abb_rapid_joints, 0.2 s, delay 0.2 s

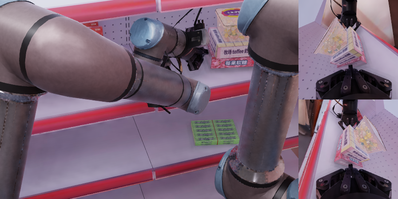R joints 33 -92 121 -114 -34 26, 522 -440 35, 67 48 -56, 70 -14 70, 0. L joints 38 -63 102 -185 -97 -117, 556 -267 32, 42 -72 -56, -70 14 -70, 0. Camera -358 173 661, 75 -22 -63, -28 -96 0
T_ROB_R: MoveAbsJ [32.9,-91.5,121.1,-114.3,-34.1,25.8], vmax, fine, tool0;
T_ROB_R: g_MoveTo 0.5;
T_ROB_L: MoveAbsJ [38.0,-63.3,101.8,-184.5,-96.5,-117.3], vmax, fine, tool0;
T_ROB_L: g_MoveTo 0.0;

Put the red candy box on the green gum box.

T_ROB_R: MoveAbsJ [32.2,-92.6,120.6,-109.3,-34.0,22.2], vmax, fine, tool0;
T_ROB_R: g_MoveTo 0.0;
T_ROB_L: MoveAbsJ [37.0,-64.8,103.1,-185.1,-96.2,-117.9], vmax, fine, tool0;
T_ROB_L: g_MoveTo 0.5;
